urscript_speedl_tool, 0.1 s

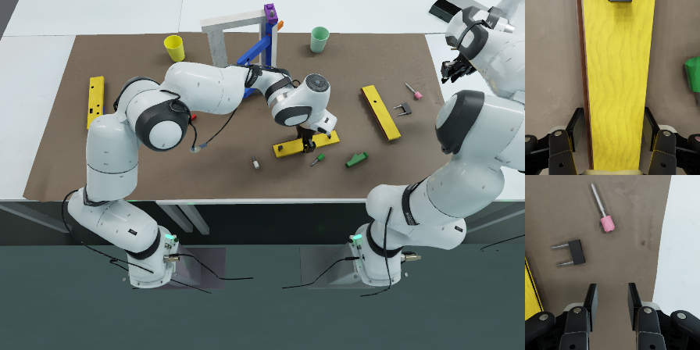R 654 849 735, 0 99 10, 100 0 9, 31. L 153 1026 578, 0 100 -1, 27 -1 -96, 62. Camera 1034, 0 92 40, 100 0 0

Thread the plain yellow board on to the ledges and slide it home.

speedl(in_tool([0.000, 0.000, 0.000, 0.00, 0.00, 0.00]), a=5) # right
rq_move(163) # right
speedl(in_tool([-0.004, 0.004, 0.005, 0.00, 0.00, 0.00]), a=5) # left
rq_move(192) # left
